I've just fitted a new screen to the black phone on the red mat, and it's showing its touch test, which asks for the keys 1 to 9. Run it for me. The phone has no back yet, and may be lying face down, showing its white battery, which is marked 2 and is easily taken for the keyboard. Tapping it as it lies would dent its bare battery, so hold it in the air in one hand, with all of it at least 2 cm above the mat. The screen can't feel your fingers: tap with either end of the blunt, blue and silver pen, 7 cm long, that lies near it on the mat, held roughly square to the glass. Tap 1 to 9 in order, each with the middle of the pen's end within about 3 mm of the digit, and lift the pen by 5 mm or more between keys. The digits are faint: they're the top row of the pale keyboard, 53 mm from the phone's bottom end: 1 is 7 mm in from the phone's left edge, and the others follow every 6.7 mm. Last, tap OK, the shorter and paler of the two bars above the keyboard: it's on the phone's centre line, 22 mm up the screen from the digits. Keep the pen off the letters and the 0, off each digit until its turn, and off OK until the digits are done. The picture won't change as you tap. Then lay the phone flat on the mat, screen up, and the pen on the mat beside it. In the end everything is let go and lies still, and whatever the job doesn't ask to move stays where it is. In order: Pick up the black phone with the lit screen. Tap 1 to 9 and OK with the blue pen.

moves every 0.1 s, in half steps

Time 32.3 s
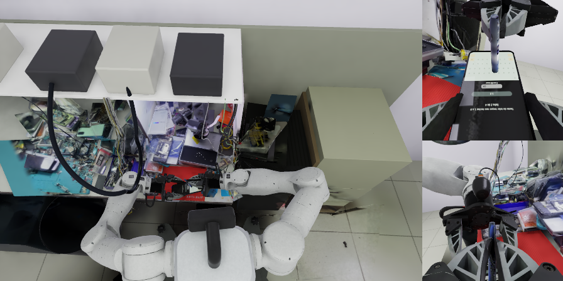C558 R470775363403523511514515598007e593713332 L470792360596529500506479402075e400741288

R504510499
R502504501
hold
hold
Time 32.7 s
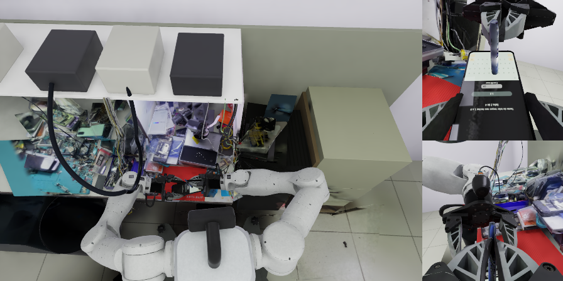C558 R470776363403522511514515598007e593714331 L470792360596529500506479402075e400741288

hold
R495490503
R489482507
R487482509
R487484509
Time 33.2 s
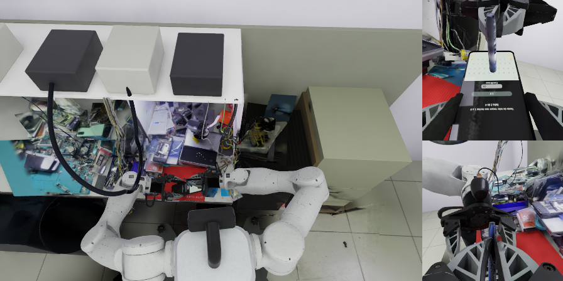C558 R469775364403523511514515598007e593713332 L470792360596529500506479402075e400741288

R496494507
R501500509
R503502505
R504506499
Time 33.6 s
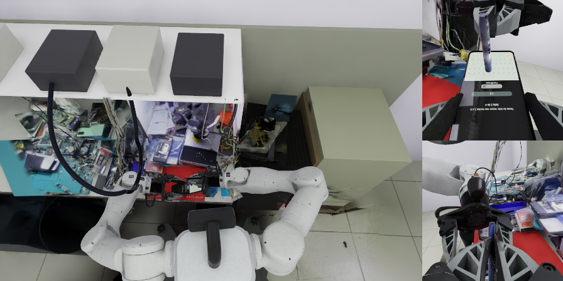C558 R470775365403523511515515598007e592713332 L470792360596529500506479402075e400741288

R503506497
R503508497
R502504499
hold
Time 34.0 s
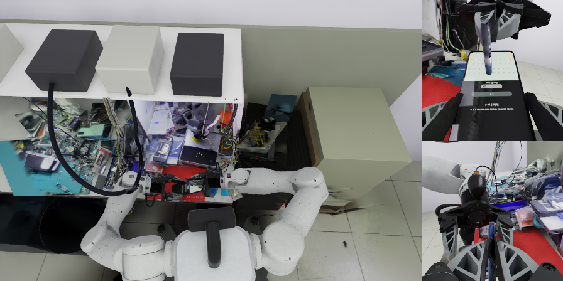C558 R470776365403522511514515598007e592714332 L470792360596529500506479402075e400741288

hold
hold
R495492503
R488482505
R488482507
